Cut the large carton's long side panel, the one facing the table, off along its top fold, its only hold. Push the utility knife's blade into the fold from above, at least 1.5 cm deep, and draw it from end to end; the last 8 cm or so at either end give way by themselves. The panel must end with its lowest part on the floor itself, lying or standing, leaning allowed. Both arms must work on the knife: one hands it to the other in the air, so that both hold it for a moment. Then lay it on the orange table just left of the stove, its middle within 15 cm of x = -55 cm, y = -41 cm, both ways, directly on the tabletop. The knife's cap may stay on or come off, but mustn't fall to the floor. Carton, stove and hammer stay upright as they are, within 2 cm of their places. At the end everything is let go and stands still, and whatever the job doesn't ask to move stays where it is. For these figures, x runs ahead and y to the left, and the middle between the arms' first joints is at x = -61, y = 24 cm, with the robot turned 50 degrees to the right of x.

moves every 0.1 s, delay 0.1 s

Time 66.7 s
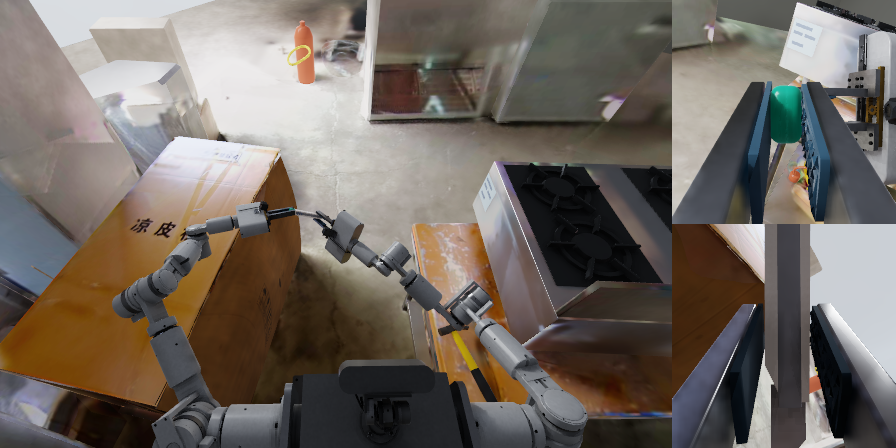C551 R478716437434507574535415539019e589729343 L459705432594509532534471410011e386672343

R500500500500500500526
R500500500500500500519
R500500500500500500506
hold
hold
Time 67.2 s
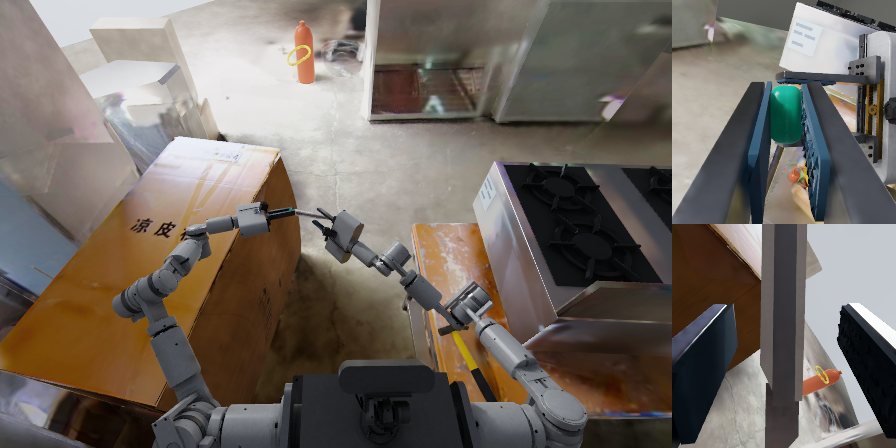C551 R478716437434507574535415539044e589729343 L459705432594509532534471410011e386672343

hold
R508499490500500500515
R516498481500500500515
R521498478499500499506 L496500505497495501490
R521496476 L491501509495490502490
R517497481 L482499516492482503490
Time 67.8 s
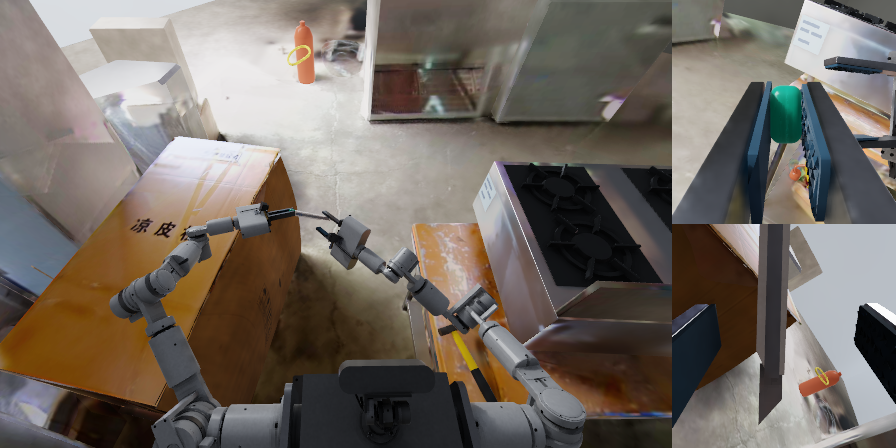C551 R484714427433507574534415540060e595735343 L458706433592512536538468413011e385669340

R512499486 L474498522489475504490
R506500493 L467493524489472506490
R502500499 L462491525490470507490
L451487528495471510490
L441487531498472513490
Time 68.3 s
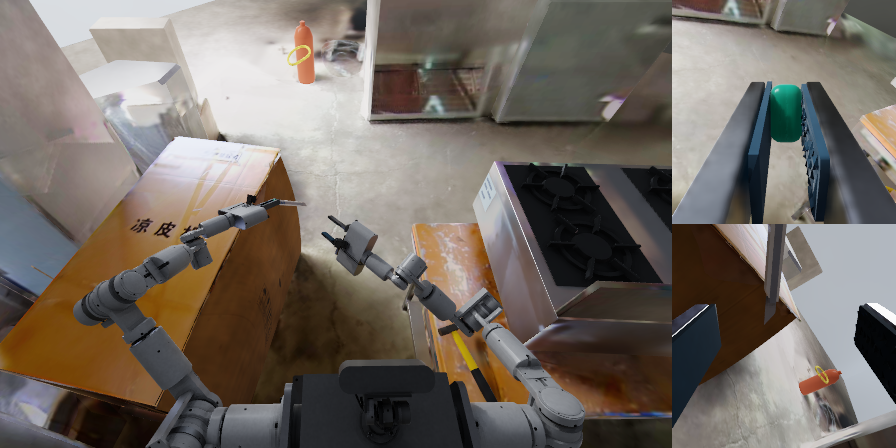C551 R488713422433508574534415540060e600738342 L440705446562531572578462450011e384649328

L437492533503477518490
L437498534505483523490
L453504527503489520490
Re503496503 L468507520501493515490
Re503496503 L484505511501496508490
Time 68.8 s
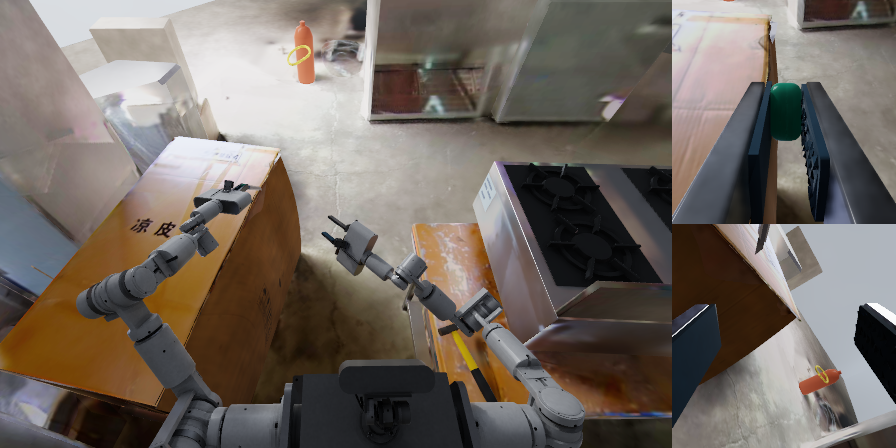C551 R488713422433508574534415540060e600738342 L411702461523540589597493478011e393642326

L497502502
Le497501500
Le495502499
hold
hold
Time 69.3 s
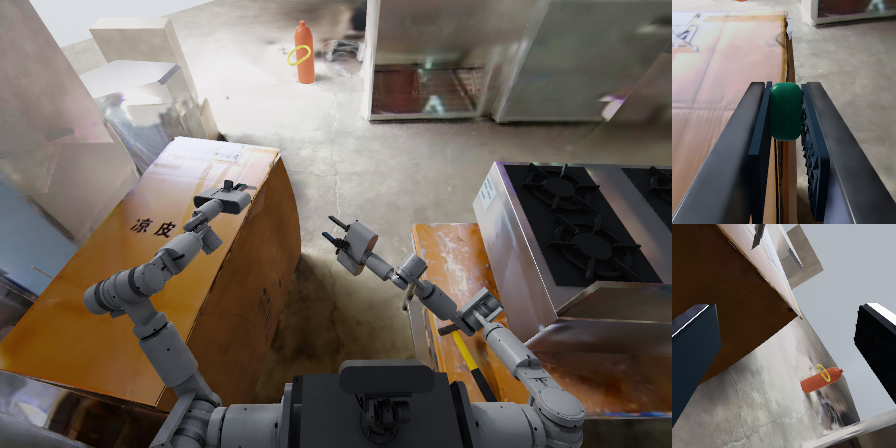C551 R488714423433508574534415540060e600738342 L408704463517541589598500481011e395643329

hold
hold
L500505503e500504504
L499510505501500499490e505506508
L500513506
L502514508
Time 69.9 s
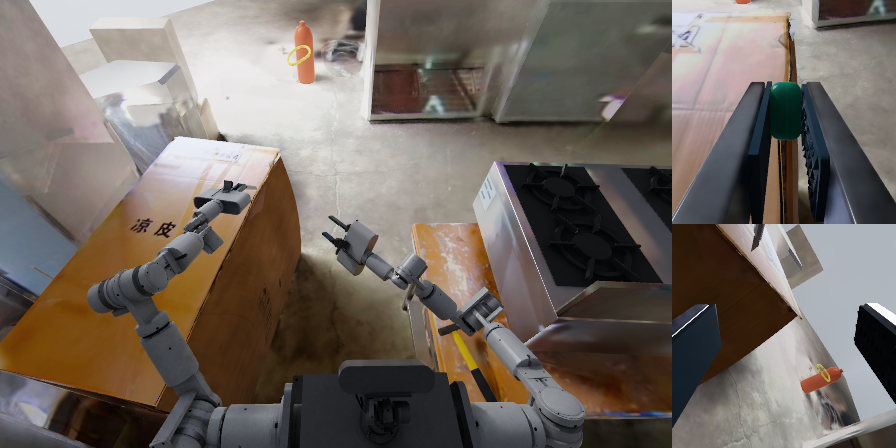C551 R488714423433508574535415540060e601738342 L407706465517540590598499482011e396644330

L502513508
L502512507
L502510508
L502509508
L502508508
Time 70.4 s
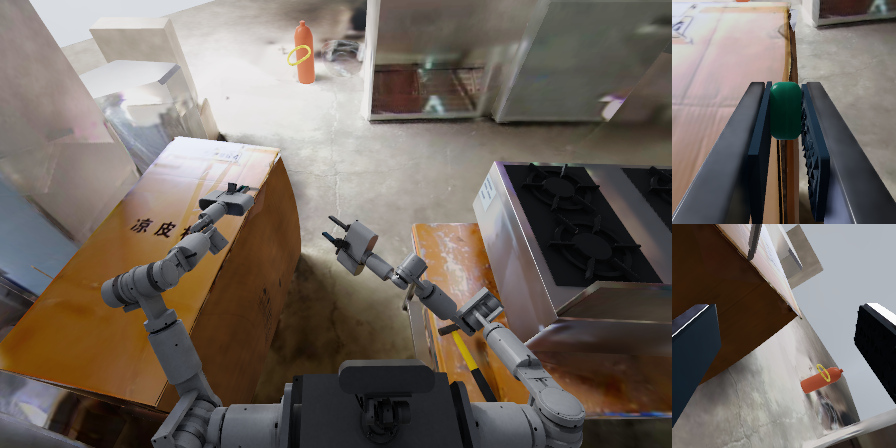C551 R488714423433508574535415540060e601738342 L408713469517540590598499482011e399650335

L502505509
L502503510
L502503510
L502502511
L502502511
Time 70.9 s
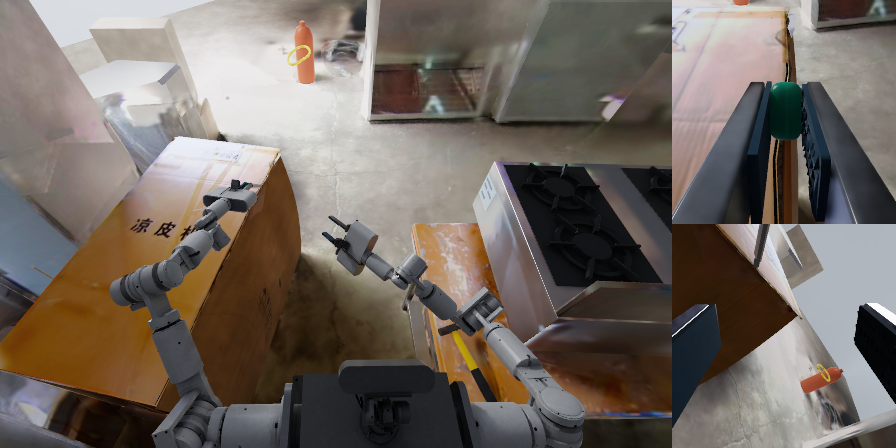C551 R488714423433508574535415540060e601738342 L409713475518539590598499481011e398655339

L502503510
L502502510
L503501516
L505501520501499501490
L507503520e520521514
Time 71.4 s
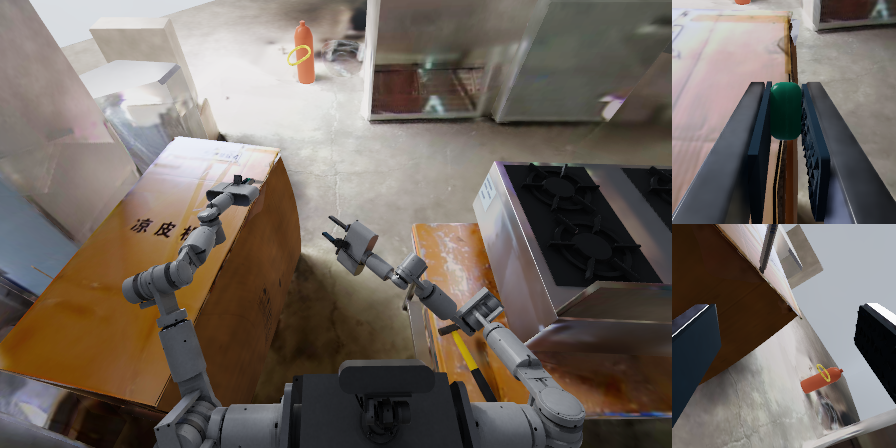C551 R488714423433508574535415540060e601738342 L410714483517539590598498483011e401663344

L507501520501499500490
L506502519
L506502518501499501490
L506509516504497501490
L508513516508496500490
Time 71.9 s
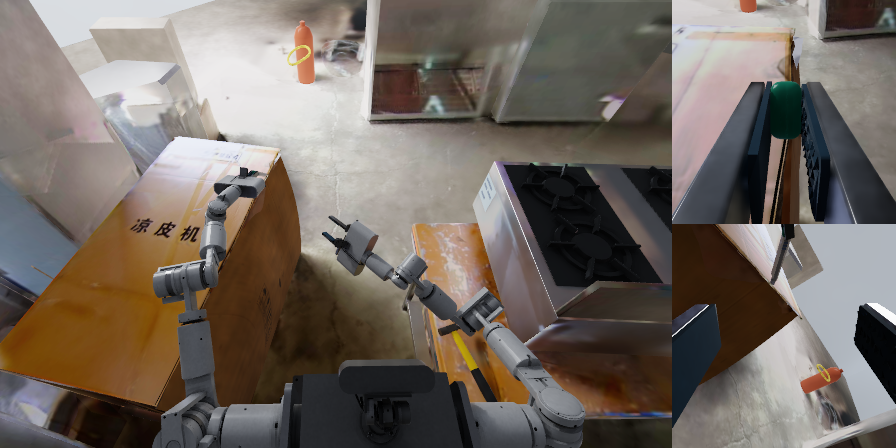C551 R488714423433508574535415540060e601738342 L414714493514536592599499485011e411677351

L507512513507496498490
L505511508505495497490
L504509505504496498490
L503508504503497497490
L501506503503498498490
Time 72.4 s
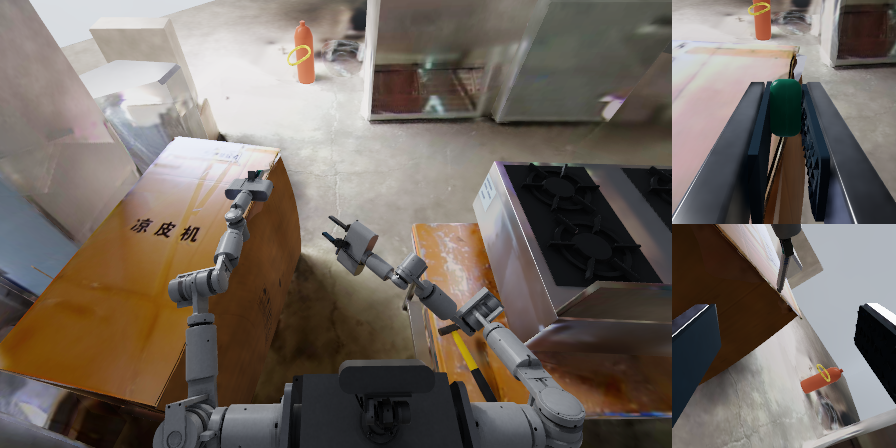C551 R488714423433508574535415540060e601738342 L417718499508525596600499492011e413689353

L501507502502498497490
L501506502503498497490
L501506502503499499490
L500506502
L500504503
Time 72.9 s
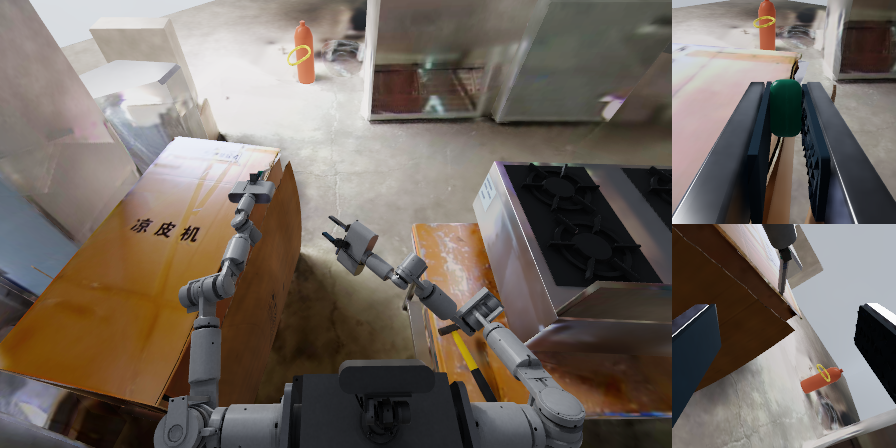C551 R488714423433508574535415540060e601738342 L417721500506520598600496494011e415697353

L500503503
L500502503500500501490
L500501502
hold
hold
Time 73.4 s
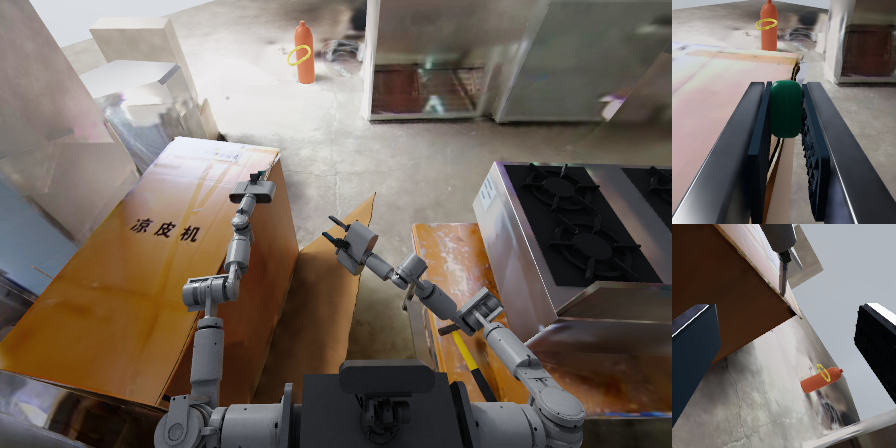C551 R488714423433508574535415540060e601738342 L418721501506519598600495495011e417702353

hold
Le497496499
Le497495499
Le497495499
Le497495499
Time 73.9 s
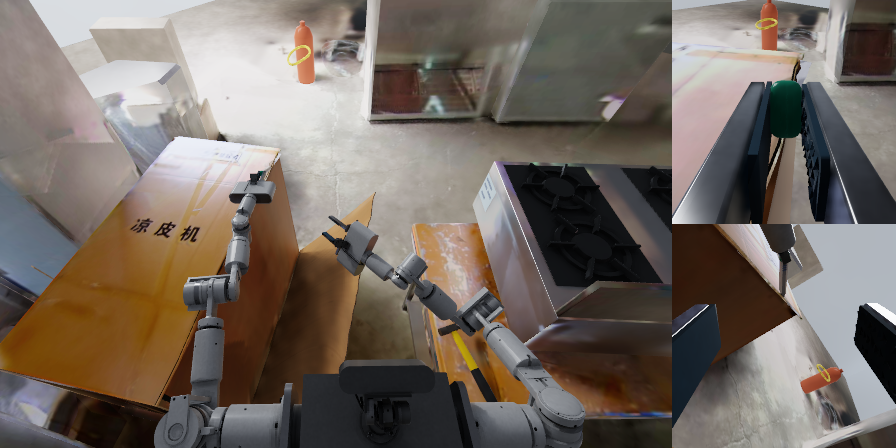C551 R488714423433508574535415540060e601738342 L417721501506519598600496495011e418702354

Le497494499
Le497494499
Le496493499
Le496493499
L500498499
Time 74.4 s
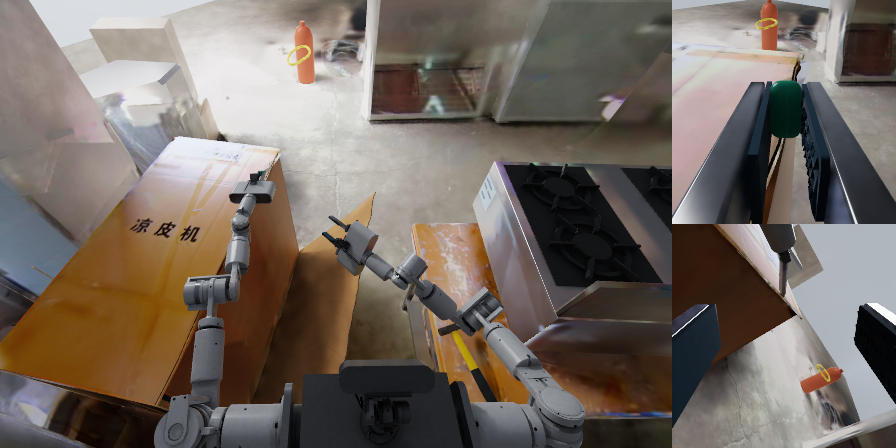C551 R488714423433508574535415540060e601738342 L417721501506519598600495495011e418702354

L499496498
L498493496499501500490
L498490495
L497481492498500499490
L495476490496501500490
